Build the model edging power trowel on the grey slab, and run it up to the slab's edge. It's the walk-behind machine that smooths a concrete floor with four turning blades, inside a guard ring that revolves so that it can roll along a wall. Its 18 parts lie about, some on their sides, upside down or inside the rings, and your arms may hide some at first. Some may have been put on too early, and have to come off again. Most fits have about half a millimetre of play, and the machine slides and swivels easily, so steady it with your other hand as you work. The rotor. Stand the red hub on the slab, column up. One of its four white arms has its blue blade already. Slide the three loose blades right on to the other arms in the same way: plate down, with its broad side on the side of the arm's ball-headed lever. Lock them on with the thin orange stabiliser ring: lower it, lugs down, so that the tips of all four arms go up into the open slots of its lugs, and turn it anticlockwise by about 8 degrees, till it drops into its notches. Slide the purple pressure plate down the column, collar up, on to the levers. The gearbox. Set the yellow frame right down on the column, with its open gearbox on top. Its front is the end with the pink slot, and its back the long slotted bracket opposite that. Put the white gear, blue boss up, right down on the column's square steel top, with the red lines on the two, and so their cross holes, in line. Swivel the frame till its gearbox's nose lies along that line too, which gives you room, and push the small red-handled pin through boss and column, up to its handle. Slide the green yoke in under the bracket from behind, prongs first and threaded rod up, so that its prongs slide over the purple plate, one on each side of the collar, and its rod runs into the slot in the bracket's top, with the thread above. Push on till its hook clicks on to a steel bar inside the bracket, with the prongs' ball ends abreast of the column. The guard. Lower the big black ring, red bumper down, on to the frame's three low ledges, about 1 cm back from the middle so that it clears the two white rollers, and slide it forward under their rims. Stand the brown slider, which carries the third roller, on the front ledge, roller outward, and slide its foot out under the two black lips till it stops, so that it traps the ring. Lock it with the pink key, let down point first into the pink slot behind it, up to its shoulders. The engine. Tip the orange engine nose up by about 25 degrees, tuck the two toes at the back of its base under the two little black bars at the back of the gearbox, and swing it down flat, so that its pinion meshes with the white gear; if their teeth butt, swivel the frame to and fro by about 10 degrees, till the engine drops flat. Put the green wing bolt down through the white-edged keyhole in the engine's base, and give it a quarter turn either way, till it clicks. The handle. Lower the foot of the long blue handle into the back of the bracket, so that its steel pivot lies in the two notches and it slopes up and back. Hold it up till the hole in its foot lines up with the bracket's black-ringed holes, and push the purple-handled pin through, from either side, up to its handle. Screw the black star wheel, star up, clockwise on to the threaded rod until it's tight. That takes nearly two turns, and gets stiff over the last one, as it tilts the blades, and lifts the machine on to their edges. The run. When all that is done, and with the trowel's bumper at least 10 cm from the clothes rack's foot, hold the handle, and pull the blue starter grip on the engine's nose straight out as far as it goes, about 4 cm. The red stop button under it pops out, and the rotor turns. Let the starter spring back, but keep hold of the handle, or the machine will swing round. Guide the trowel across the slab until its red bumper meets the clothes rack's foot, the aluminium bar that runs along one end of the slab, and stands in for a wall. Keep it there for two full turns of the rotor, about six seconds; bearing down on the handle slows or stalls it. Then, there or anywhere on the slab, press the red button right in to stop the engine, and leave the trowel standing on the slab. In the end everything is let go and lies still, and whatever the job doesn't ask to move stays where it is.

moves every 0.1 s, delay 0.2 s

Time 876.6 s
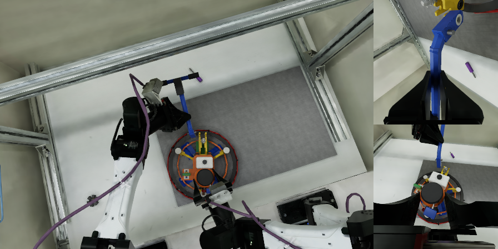C579 R513702250462526589592500539063 L501696298570547554436575518014

L521470500511511496490
L520469501511510495490
L520469502511510495490
L521469502511510495490
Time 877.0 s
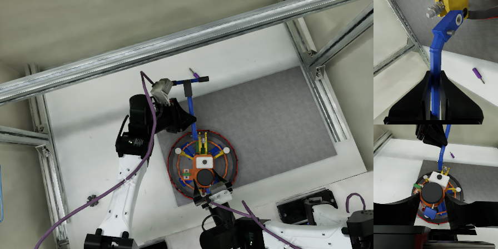C579 R513702250462526589592500539063 L505696296574548548436573525013

L522469501511510496490
L521469501510509495490
L520469502510508494490
L518469502509507493490
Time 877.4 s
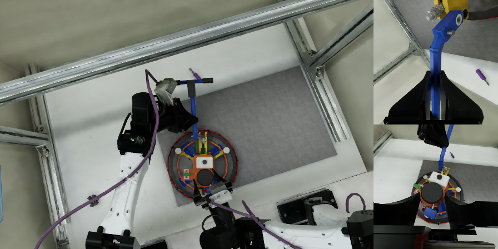C579 R513702250462526589592500539063 L507696295575549545436571529014

L517469502508506492490
L517469502508506492490
L517468502508505492490
L516470503508505493490
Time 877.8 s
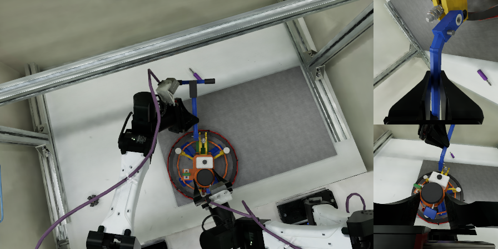C579 R513702250462526589592500539063 L508697295575549544436570531014

L515473502507505493490
L513476501507504494490
L508485501505503496490
L497495503503499499490
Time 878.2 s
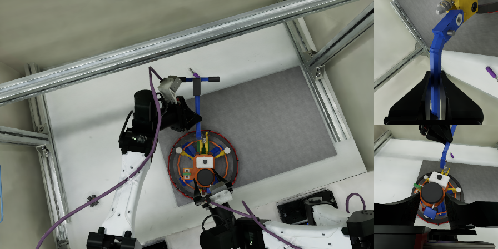C579 R513702250462525589592500539063 L511691295579544543441572536014

L489500505501496501490
L490502505501496502490
L490503504500496503490
L491504503500496503490
